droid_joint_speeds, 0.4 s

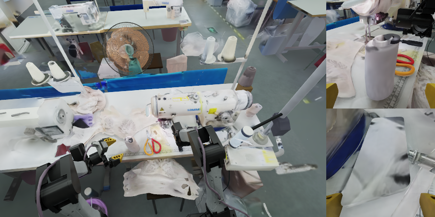R joints 13 126 70 -32 61 88, 395 -283 14, 23 -84 -49, -97 -25 -1, 80. L joints 22 106 37 24 81 43, 346 196 100, 48 -87 -12, -87 -49 2, 90. Camera -52 -22 871, 64 -4 -77, -8 -100 -2

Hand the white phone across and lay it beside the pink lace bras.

[-0.14, 0.00, 0.01, 0.14, -0.01, -0.19, 0.15, 0.00, 0.00, 0.00, 0.00, 0.00, 0.00, 0.05]
